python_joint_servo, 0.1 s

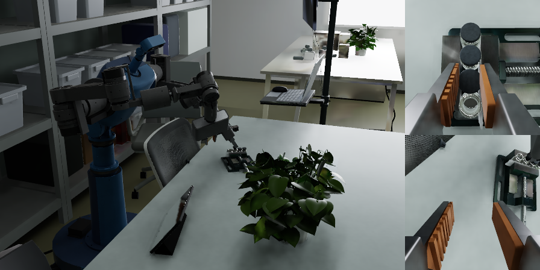R joints 44 86 -36 -48 -89 81, 450 -103 174, -20 57 -80, 75 61 25, 28. L joints -33 105 -58 -57 96 -101, 488 125 79, 46 27 -84, 50 -86 0, 15. Camera 988 -1676 805, -32 88 -34, 94 34 0
right.servo_j([0.776, 1.495, -0.630, -0.845, -1.557, 1.420])
right.gripper.move(0.028)
left.servo_j([-0.575, 1.824, -1.016, -0.997, 1.684, -1.768])
left.gripper.move(0.015)

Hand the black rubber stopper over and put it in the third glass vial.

right.servo_j([0.772, 1.495, -0.636, -0.845, -1.553, 1.422])
left.servo_j([-0.569, 1.818, -1.023, -0.992, 1.680, -1.773])
left.gripper.move(0.013)
